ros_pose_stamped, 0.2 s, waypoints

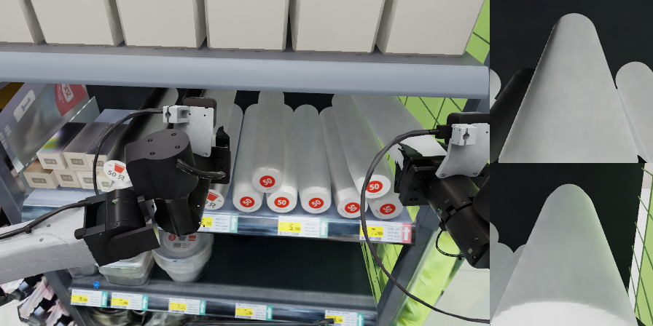R 263 -207 179, 99 14 3, 14 -99 2, 50. L 288 123 174, 100 1 3, 1 -100 -2, 51. Camera -175 17 469, 79 7 -61, 8 -100 0
right_pose: {position: {x: 0.2627, y: -0.2068, z: 0.1789}, orientation: {x: -0.693, y: -0.057, z: -0.717, w: 0.044}}
right_gripper: {position: 0.0498}
left_pose: {position: {x: 0.2880, y: 0.1226, z: 0.1737}, orientation: {x: -0.696, y: 0.004, z: -0.718, w: 0.009}}
left_gripper: {position: 0.0509}

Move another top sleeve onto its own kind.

right_pose: {position: {x: 0.2626, y: -0.2067, z: 0.1790}, orientation: {x: -0.693, y: -0.057, z: -0.717, w: 0.044}}
right_gripper: {position: 0.0304}
left_pose: {position: {x: 0.2871, y: 0.1239, z: 0.1750}, orientation: {x: -0.696, y: 0.003, z: -0.718, w: 0.007}}
left_gripper: {position: 0.0302}
